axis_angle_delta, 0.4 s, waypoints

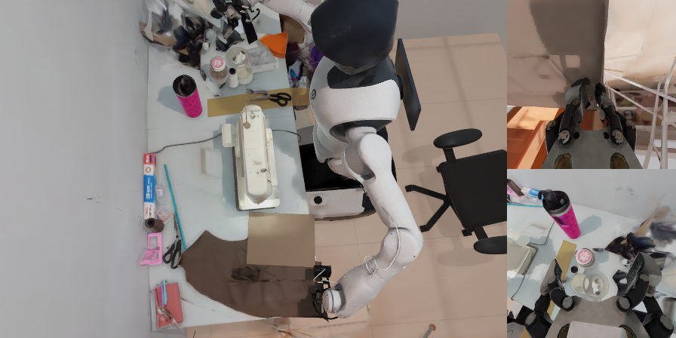R 462 -446 309, 77 33 -54, 38 -93 -2, 120. L 114 692 12, 8 -1 -100, -99 12 -8, 9. Camera 382 546 1435, -2 -29 -96, -100 8 0

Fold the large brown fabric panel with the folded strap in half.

left position: 0.2 -0.2 0.1; rotation: 0.71 -0.49 -0.50 0.3; gripper: 0.0
